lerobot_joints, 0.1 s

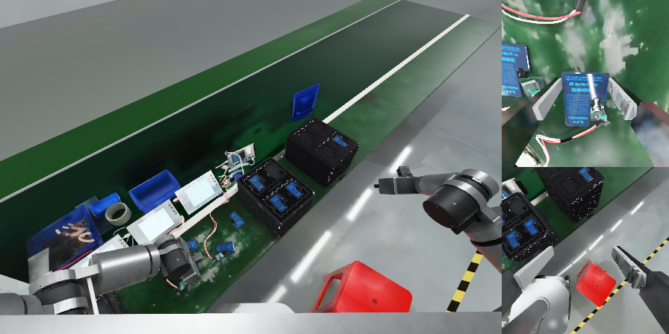R joints 121 -72 53 96 13 -83 -144, 501 -430 365, 55 0 -83, 2 -100 2, 68. L joints -103 -102 148 -33 -7 44 5, 352 219 37, 6 -9 -99, -86 -51 0, 50. Torso joints 170. Base. Camera 83 -1 985, 63 0 -78, 0 -100 -1
{"right_j1.pos": 121.1, "right_j2.pos": -71.7, "right_j3.pos": 52.7, "right_j4.pos": 95.8, "right_j5.pos": 12.8, "right_j6.pos": -82.7, "right_j7.pos": -143.7, "right_grip.pos": 87, "left_j1.pos": -103.2, "left_j2.pos": -102.0, "left_j3.pos": 148.2, "left_j4.pos": -32.6, "left_j5.pos": -7.1, "left_j6.pos": 43.8, "left_j7.pos": 5.5, "left_grip.pos": 65, "t1.pos": 169.9, "forward.pos": 0.0, "left.pos": 0.0, "turn_left.pos": 0.0}

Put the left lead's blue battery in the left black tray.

{"right_j1.pos": 121.1, "right_j2.pos": -71.7, "right_j3.pos": 52.7, "right_j4.pos": 95.8, "right_j5.pos": 12.8, "right_j6.pos": -82.7, "right_j7.pos": -143.7, "right_grip.pos": 86, "left_j1.pos": -103.0, "left_j2.pos": -101.7, "left_j3.pos": 148.2, "left_j4.pos": -33.3, "left_j5.pos": -7.1, "left_j6.pos": 44.4, "left_j7.pos": 5.4, "left_grip.pos": 45, "t1.pos": 169.9, "forward.pos": -0.1, "left.pos": 0.0, "turn_left.pos": 0.0}
